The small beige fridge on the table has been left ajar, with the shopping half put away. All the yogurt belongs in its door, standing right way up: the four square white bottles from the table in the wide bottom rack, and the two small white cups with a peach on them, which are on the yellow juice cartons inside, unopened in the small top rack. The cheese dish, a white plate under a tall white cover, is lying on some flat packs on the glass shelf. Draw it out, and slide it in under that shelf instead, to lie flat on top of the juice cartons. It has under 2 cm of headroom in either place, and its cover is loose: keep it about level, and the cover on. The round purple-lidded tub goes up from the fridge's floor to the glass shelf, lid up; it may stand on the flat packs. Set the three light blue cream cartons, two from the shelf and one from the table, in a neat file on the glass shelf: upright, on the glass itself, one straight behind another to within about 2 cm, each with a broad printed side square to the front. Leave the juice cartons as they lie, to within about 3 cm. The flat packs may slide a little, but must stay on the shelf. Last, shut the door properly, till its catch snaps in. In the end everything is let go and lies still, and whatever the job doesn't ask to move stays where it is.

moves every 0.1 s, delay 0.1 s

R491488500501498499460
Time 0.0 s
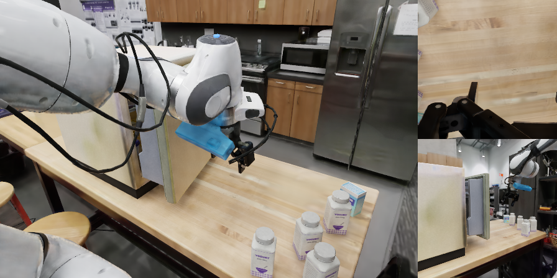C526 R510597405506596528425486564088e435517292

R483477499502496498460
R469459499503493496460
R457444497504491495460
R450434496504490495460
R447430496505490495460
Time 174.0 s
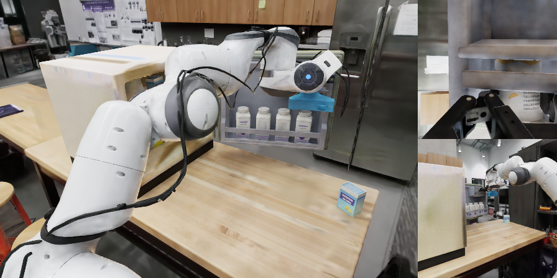C526 R593563497536524590407499537046e480545371

R502500502
R502500501
hold
hold
hold
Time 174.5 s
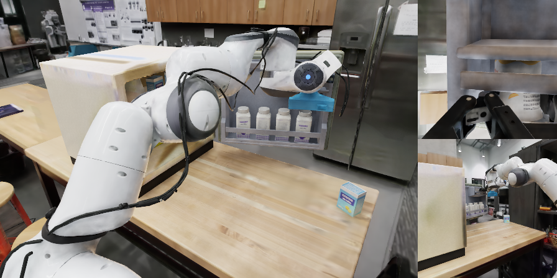C526 R593563498536524590407500537046e481546372

R501500498
hold
hold
hold
hold
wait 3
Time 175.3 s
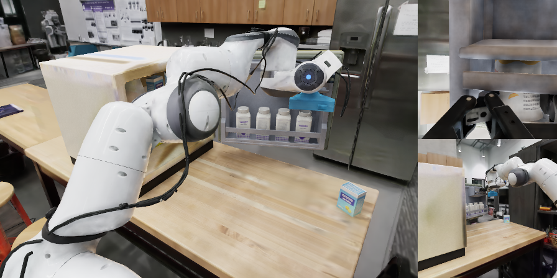C526 R594563498536524590407500537046e481546372

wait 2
R499500500500500500514
R499500500500500500514
R499500500500500500514
R499500500500500500509
hold
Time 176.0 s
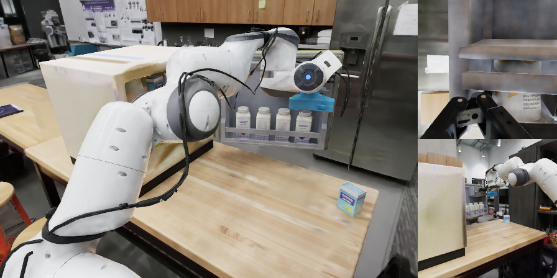C526 R594563498536524590407500537059e481546372

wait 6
R499497495
R497494491
R493490480
R487487469
R480484460
R473483454
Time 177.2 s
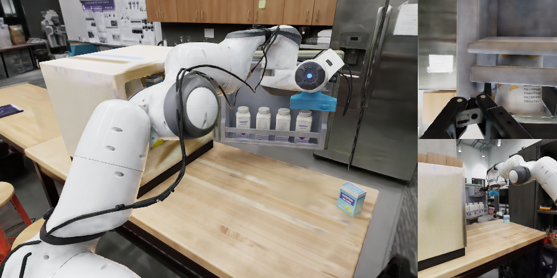C526 R594561494537524590408500538060e480543369

R472485456500498501500
R460492463500496506500
R449499471499493511500
R443505478499492513500
R439510483498490515500
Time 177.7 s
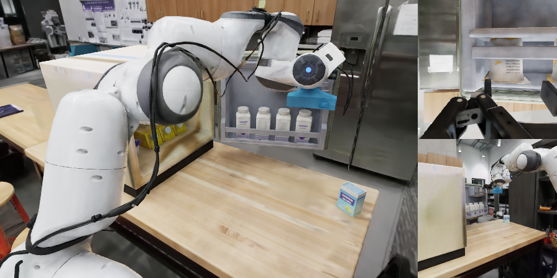C526 R586556482535525590407497537060e473530359

R438512486498490517500
R439513488498490519500
R440513488498490520500
R441512488498490520500
R442512488498490519500
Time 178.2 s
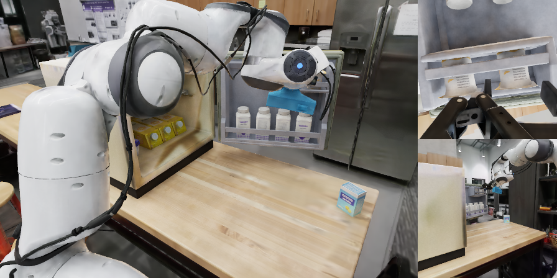C526 R567559481520532593406481527060e467523350

R442511488498490519500
R442511488497490520500
R444511488497491520500
R444511488497491520500
R444511488497491520500
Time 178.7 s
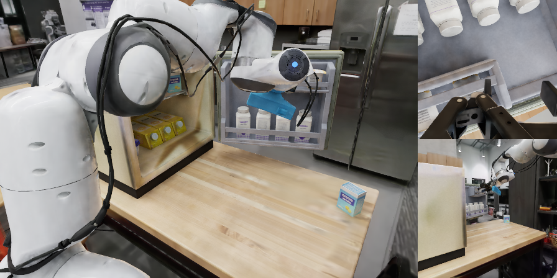C526 R548563480503537593409463517060e463519342

R447510488497491519500
R447509487497491520500
R447509487497491521500
R451508487497492520500
R450509487496492520500
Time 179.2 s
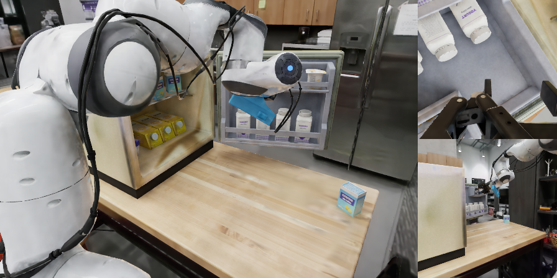C526 R530566478485538591417445509060e461517337

R448508487496491520500
R452507488496492519500
R452507487496491519500
R451507487495491520500
R456506488495492519500
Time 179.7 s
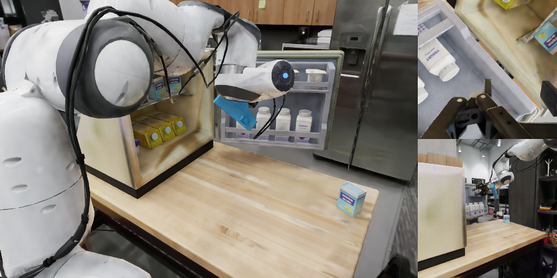C526 R513569477468537587429430503060e459516334

R455506487495491520500
R453506487495491521500
R459504488495492518500
R457504488495492519500
R454502489495492521500
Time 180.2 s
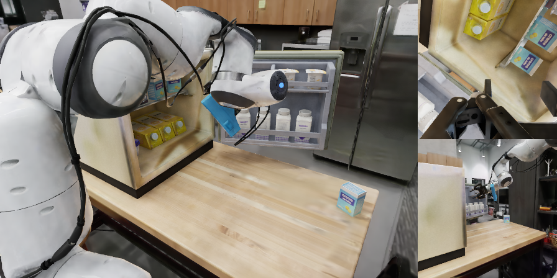C526 R498573475451534580444417501060e458515333

R460501489496493519500
R459500490496493521500
R457499490496492522500
R463498492497494520500
R461499493497493521500
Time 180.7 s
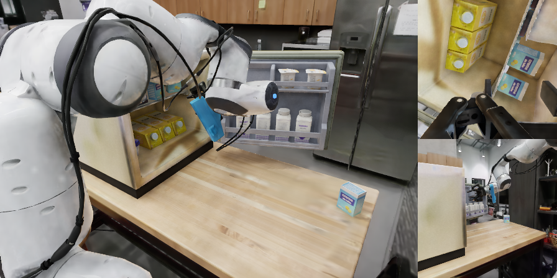C526 R482575472436527572461408500060e458515334

R459500495496493522500
R465500496496494520500
R463502501496494519500
R461501505496495518500
R460501508497495518500
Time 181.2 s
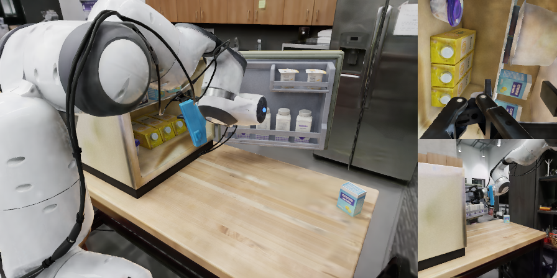C526 R467577470426517565479402502060e458516335

R461501513497496515500
R465500516498497512500
R471499517498499510500
R478497516498500508500
R484497517498501506500
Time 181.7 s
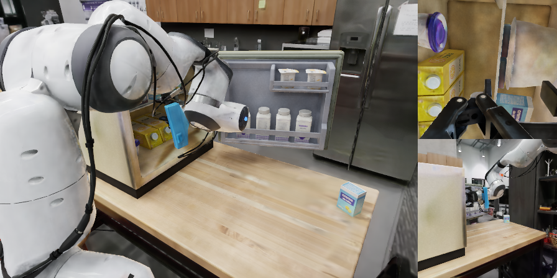C526 R452579473420510560489401503060e456517339

R490497517498502505500
R493496517498502504500
R496496517498502504500
R497497517499502504500
R498497517499502504500
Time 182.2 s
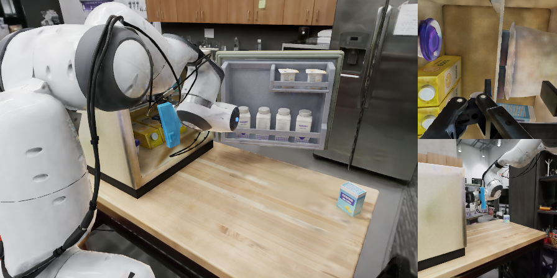C526 R446579476420509559491400503060e455517340

R497498517498502504500
R498498517498502503500
R500497515498502503500
R502497513499503504500
R504496512499503504500
